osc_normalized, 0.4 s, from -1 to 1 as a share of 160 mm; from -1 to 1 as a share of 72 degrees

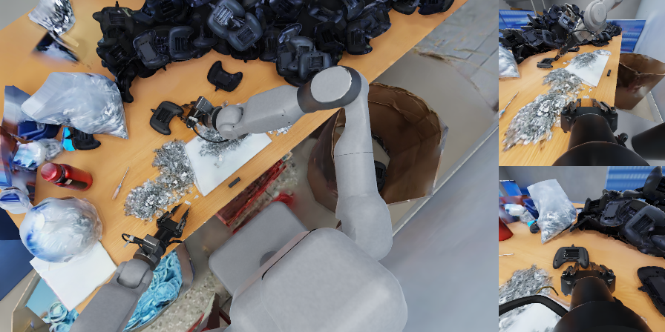R 670 -100 746, 71 28 -64, 37 -93 0, 32. L 386 102 743, 32 -72 -62, -92 -40 0, 28. Camera 173 -7 1906, 15 -13 -98, -65 -76 0

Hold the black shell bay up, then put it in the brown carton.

[-0.004, 0.003, 0.000, 0.000, 0.000, 0.000, 0.51, 0.004, -0.010, -0.018, 0.000, 0.000, 0.000, 0.36]
